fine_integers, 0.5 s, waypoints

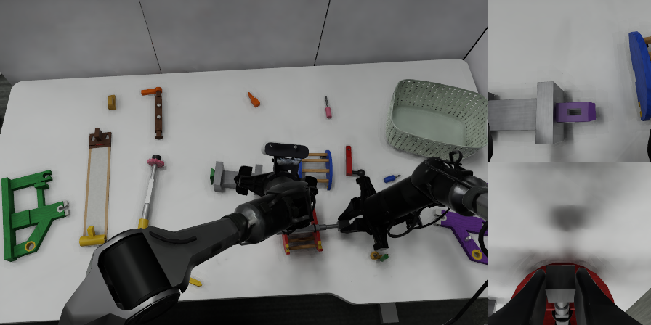R 252 -192 55, -4 50 -87, -100 -7 1, 18. L 340 -45 94, 56 6 -83, -14 -98 -17, 100. Camera 14 11 861, 43 0 -90, -4 -100 -2
25210,-19250,5507,-20028,18681,5462,1771,34024,-4458,9372,-28787,2751,-8684,10000

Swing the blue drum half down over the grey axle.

25206,-19225,5523,-20038,18668,5457,0,33489,-11448,8390,-28395,1108,-12607,10000
